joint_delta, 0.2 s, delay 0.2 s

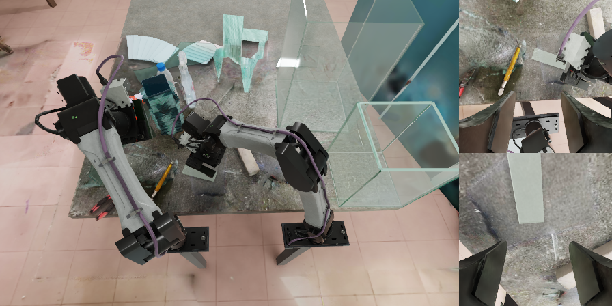R joints 54 114 88 -47 -4 -12, 240 106 77, 12 28 -95, 92 -39 1, 75. L joints 31 69 91 -81 28 18, 224 280 310, 63 -17 -76, 0 -98 22, 54. Camera -169 43 868, 50 0 -87, -4 -100 -2

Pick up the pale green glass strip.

R516544531520482471499 L500500500500500500499
